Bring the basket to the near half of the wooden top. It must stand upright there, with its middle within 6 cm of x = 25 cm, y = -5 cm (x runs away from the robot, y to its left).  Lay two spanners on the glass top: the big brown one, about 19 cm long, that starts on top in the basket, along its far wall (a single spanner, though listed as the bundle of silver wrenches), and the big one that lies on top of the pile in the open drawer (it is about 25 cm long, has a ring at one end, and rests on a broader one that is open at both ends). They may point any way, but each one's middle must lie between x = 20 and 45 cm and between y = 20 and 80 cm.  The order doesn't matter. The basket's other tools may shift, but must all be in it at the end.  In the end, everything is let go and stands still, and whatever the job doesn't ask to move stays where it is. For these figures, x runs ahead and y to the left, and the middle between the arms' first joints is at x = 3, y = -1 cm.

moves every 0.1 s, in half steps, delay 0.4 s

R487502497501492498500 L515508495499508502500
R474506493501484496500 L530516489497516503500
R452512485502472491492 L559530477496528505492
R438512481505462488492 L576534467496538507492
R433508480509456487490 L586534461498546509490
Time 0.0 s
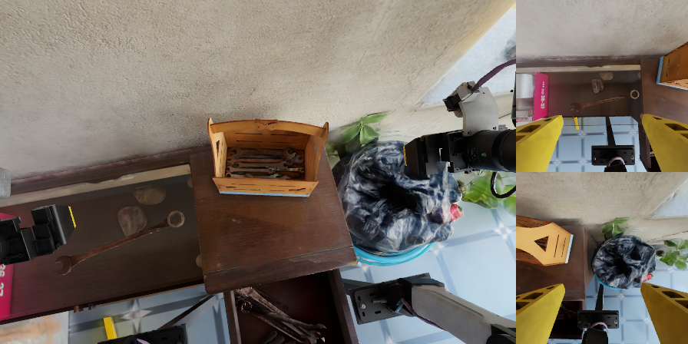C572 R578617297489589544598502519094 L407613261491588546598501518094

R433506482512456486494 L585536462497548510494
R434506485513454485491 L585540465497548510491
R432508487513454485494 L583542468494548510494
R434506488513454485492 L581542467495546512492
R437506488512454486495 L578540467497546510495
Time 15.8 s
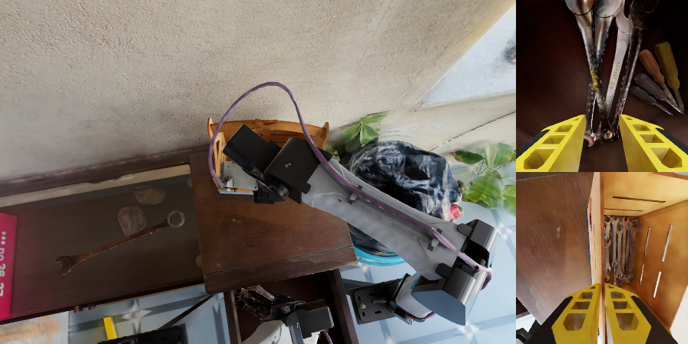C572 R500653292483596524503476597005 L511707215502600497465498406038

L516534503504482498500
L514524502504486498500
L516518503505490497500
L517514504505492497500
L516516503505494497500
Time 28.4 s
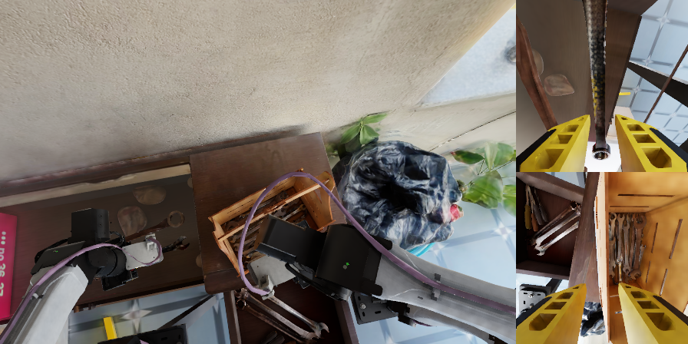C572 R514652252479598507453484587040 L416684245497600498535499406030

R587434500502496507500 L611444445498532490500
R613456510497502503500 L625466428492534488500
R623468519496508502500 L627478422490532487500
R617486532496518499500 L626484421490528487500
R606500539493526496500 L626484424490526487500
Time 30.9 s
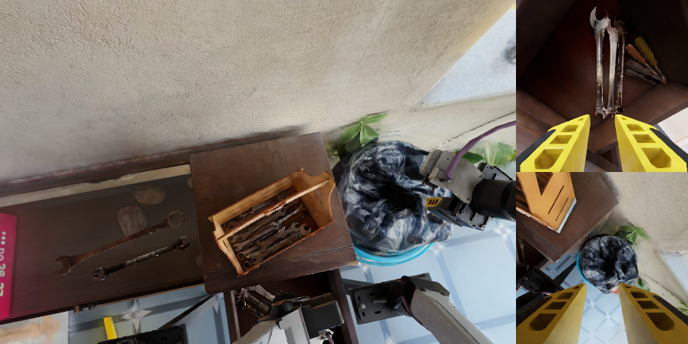C572 R581627280478591537551479583040 L512690219502600497449499414030

R512508526 L529526488493502489500
R512508526 L527518487494502492500
R512508526 L520514486494502492500
R512508526 L519514484492502493500
R510508522 L516514485494502495500
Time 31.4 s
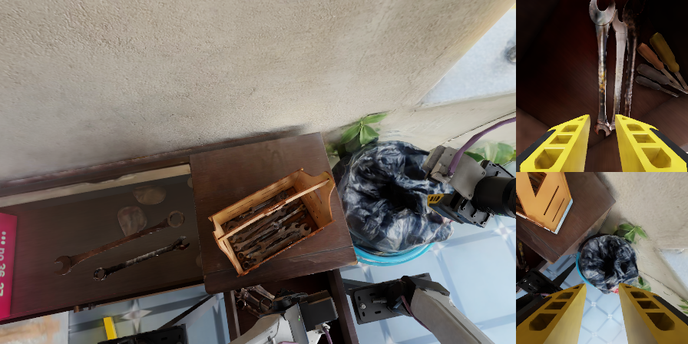C572 R582627280479590537553479582040 L514701219504600498449501414030

R507504514 L516512485493502496500
R505500507 L516512485493502496500
R503500503 L514512483493502496500
L514512483493502496500
L514512483493502496500
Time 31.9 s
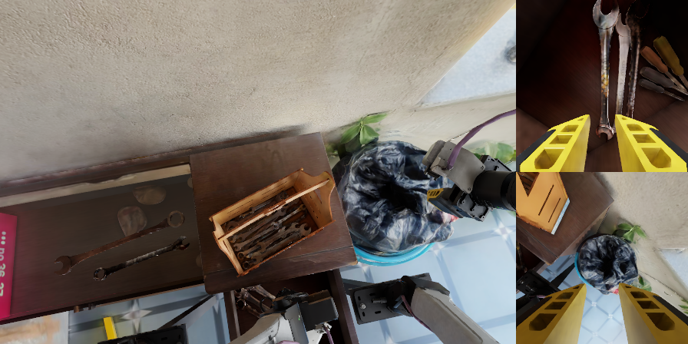C572 R583628283479591537554479582040 L515701220506600498449502414030

L516512485493502496500
L514512483493502496500
L515510486493502496500
L515506489494500495500
L515506489495500496500
L515506492495500496500
L513506490495500496500
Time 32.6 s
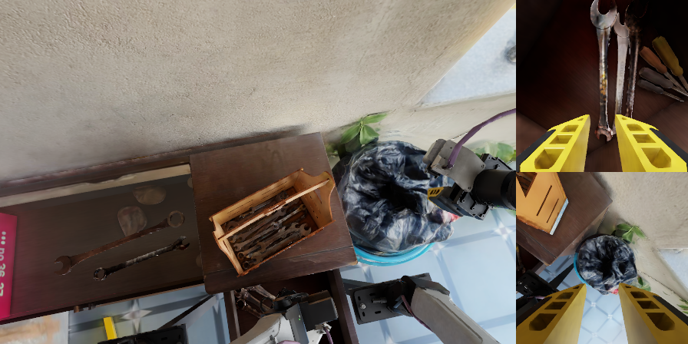C572 R583628284479590537554479581040 L515702219506600497448501414030

L513506490495500496500
L513504490495500496500
L513504490495500496500
L513506490495500496500
L513506490495500496500
L513506490495500496500
L513504490495500496500
L513506490495500496500
L512504492
L511504493
L511502493
L511502493
L511502493
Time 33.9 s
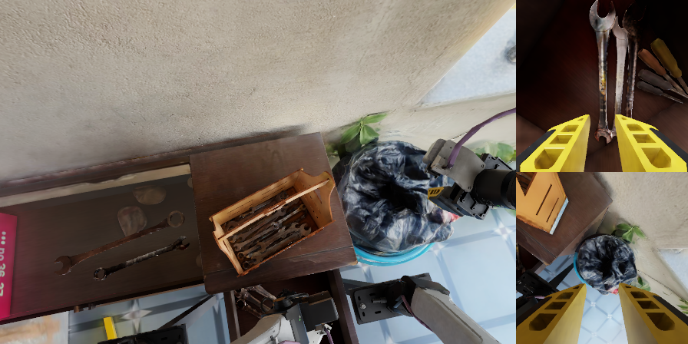C572 R583628284479590537554479582040 L515703219507600497448500415030

L510502495
L510502495
L510502495
L510502495
L510502495
L510502495
L508500497
L507498498
L508498499
L507498501
L507498501
L507522501502500501495
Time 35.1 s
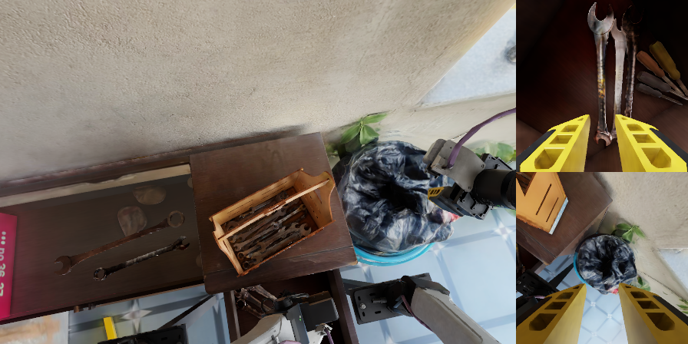C572 R583628284479591537554479582040 L516703218507600495448500415030

L508544499503500505495
L507542501505500504500
L509540502507500504500
L512532508509498502500
L511534509509498502500
L508528509507496501500
L505522510507496501500
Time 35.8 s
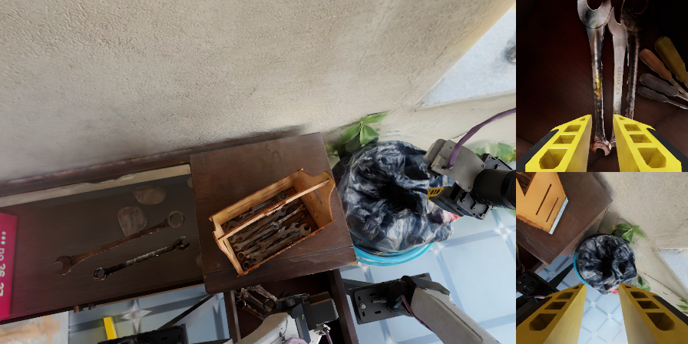C572 R583628284479591537554479582040 L515710217503600494447497415025

L509516511507496498500
L506518508506498500500
L506512508
L506512508
L506512508
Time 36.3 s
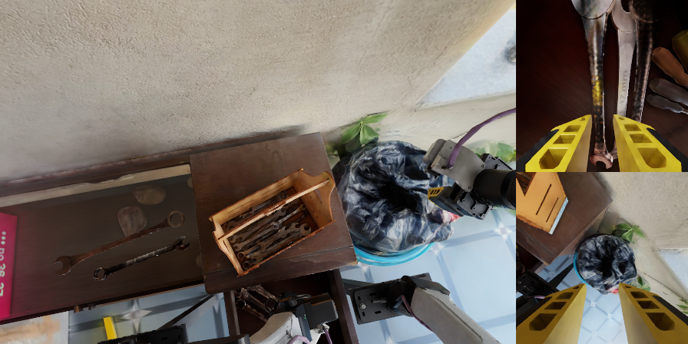C572 R583628284479591537554479582040 L516716217502600496447498415025

L508516507
L506516508
L506510508
L506504508
L506498508
